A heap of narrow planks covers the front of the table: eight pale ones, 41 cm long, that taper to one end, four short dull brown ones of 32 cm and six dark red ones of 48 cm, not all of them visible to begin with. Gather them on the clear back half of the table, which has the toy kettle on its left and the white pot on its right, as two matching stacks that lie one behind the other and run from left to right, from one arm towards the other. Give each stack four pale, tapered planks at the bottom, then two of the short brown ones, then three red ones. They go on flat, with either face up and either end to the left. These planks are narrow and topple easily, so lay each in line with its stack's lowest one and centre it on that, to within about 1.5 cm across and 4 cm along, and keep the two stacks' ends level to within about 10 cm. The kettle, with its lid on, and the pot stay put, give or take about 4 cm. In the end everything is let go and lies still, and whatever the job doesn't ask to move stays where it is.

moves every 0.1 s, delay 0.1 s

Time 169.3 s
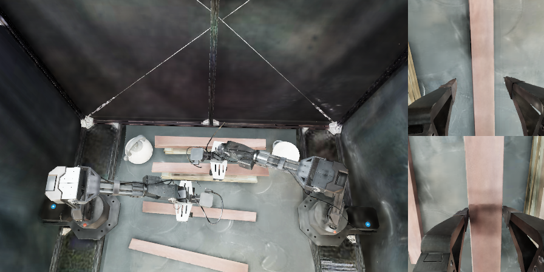C565 R506789343475597499507502600042 L486799308526597498490501400062

L510506495
L510506495
L509505495
L506503496
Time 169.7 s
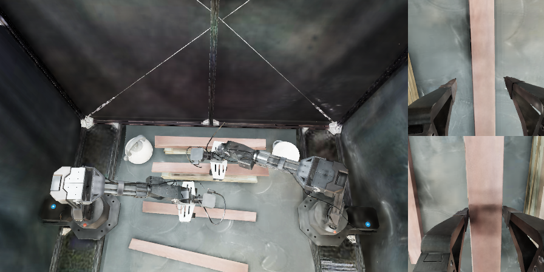C565 R506789343475597499507502600042 L488801307526597498490501400062

L505501495
L504501496
L504500496
L504501496
L502501496
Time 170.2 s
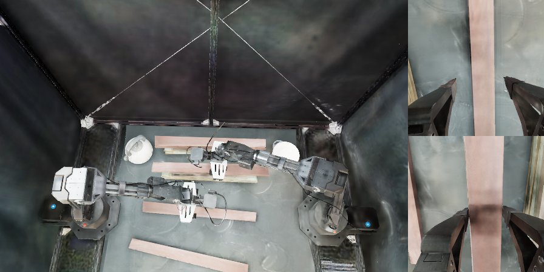C565 R506789343475597499507502600042 L489801307526597498490501400062

L501501498
hold
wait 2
R500505500 L501508498
R499509501 L502516497
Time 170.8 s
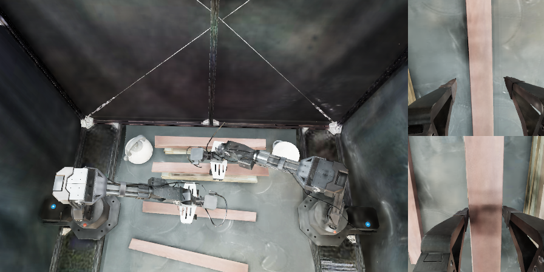C565 R506789344474597499507502600042 L490802306526596498490500400062

R499512501 L501523497
R501513500 L499525498
R502513500 L496524499
R503513500 L494521499
